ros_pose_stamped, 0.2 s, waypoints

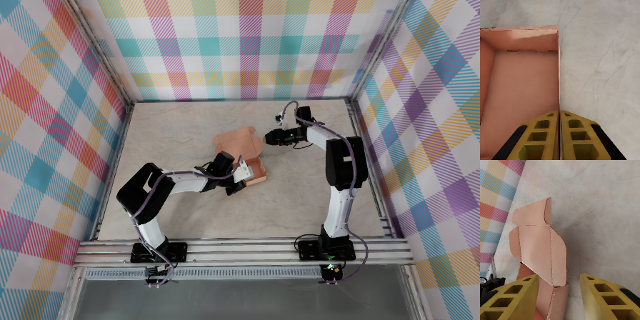R 438 -116 93, 21 80 -56, 44 -59 -68, 39. L 265 -8 37, 20 -63 -75, -95 -30 0, 1. Camera -162 0 963, 50 0 -86, -1 -100 -1
right_pose: {position: {x: 0.4383, y: -0.1162, z: 0.0930}, orientation: {x: -0.870, y: -0.155, z: -0.195, w: 0.425}}
right_gripper: {position: 0.0394}
left_pose: {position: {x: 0.2646, y: -0.0080, z: 0.0369}, orientation: {x: 0.755, y: -0.552, z: 0.286, w: 0.210}}
left_gripper: {position: 0.0012}

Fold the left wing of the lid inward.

right_pose: {position: {x: 0.4363, y: -0.1133, z: 0.0859}, orientation: {x: -0.865, y: -0.161, z: -0.181, w: 0.440}}
right_gripper: {position: 0.0389}
left_pose: {position: {x: 0.2647, y: -0.0081, z: 0.0371}, orientation: {x: 0.754, y: -0.552, z: 0.286, w: 0.211}}
left_gripper: {position: 0.0000}
